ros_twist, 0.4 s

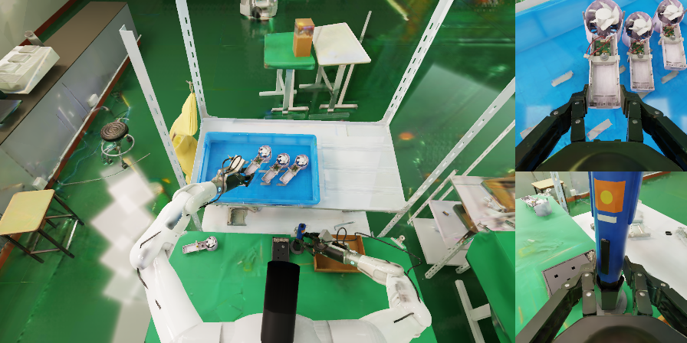R 495 -171 119, 56 74 -37, 80 -60 0, 34. L 705 72 361, 70 -48 -53, -60 -80 -7, 40. Camera -78 49 1335, 63 -1 -78, -1 -100 1

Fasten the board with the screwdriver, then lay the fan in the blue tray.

right_twist: {linear: {x: 0.001, y: -0.002, z: -0.011}, angular: {x: 0.00, y: 0.00, z: 0.00}}
right_gripper: {position: 0.000}
left_twist: {linear: {x: 0.014, y: 0.001, z: -0.053}, angular: {x: 0.03, y: -0.01, z: 0.02}}
left_gripper: {position: 0.000}
